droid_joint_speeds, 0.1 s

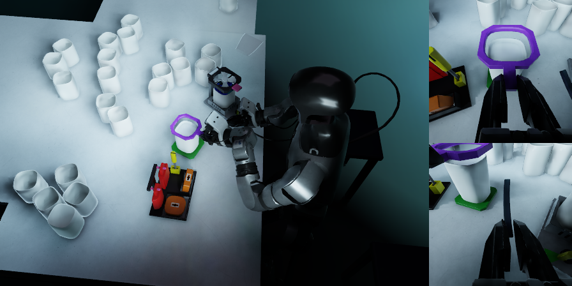R joints -1 -51 32 -27 49 7 -29, 283 -148 70, 89 19 -41, 21 -98 0, 9. L joints -41 7 -36 -14 -60 50 72, 336 -34 117, 85 -14 -50, -16 -99 1, 16. Camera 58 608 1090, 20 -53 -83, -94 -35 0

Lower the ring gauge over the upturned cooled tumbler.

[0.00, 0.00, 0.00, 0.00, 0.00, 0.00, 0.00, 1.00, 0.08, 0.02, -0.12, 0.09, 0.17, -0.19, -0.18, 1.00]
